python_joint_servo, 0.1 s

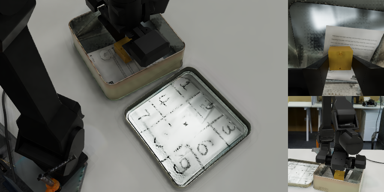R joints 15 93 52 -51 0 29, 239 66 24, -3 -1 -100, -23 -97 2, 35. Camera -19 -194 526, 35 29 -89, 65 -76 0
arm.servo_j([0.269, 1.619, 0.907, -0.893, 0.003, 0.501])
arm.gripper.move(0.035)

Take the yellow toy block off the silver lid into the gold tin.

arm.servo_j([0.268, 1.619, 0.907, -0.893, 0.003, 0.501])
arm.gripper.move(0.000)
